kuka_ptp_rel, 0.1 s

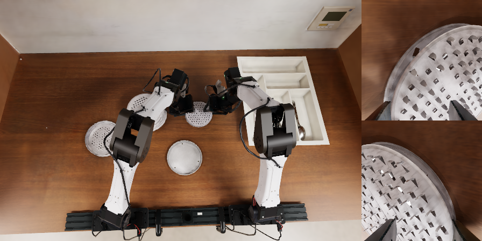R joints 7 131 94 -50 -30 9, 424 -109 24, -2 50 -86, -2 -86 -50, 40. L joints -26 135 102 -44 24 -29, 422 -21 26, 0 -46 -89, 3 -89 46, 42. Camera 35 45 931, 36 -3 -93, -3 -100 2

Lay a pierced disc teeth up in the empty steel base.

R: PTP_REL {A1 0.00, A2 -0.37, A3 0.38, A4 -0.69, A5 0.02, A6 0.02}
R: GRIP(40.6)
L: PTP_REL {A1 0.03, A2 -0.31, A3 0.38, A4 -0.64, A5 0.06, A6 0.02}
L: GRIP(42.1)
